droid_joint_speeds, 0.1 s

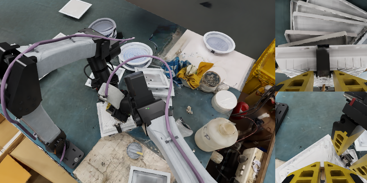R joints 58 125 105 -32 -33 -34, 218 207 140, -18 73 -66, 97 24 0, 4. L joints 0 101 74 -79 25 -44, 256 239 102, -24 -43 -87, 75 -65 11, 24. Camera 95 1 689, 37 26 -89, 57 -82 0

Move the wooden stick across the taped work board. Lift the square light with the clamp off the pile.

[0.00, 0.01, -0.07, 0.09, 0.00, 0.00, 1.00, 0.00, 0.00, 0.00, 0.00, 0.00, 0.00, 1.00]
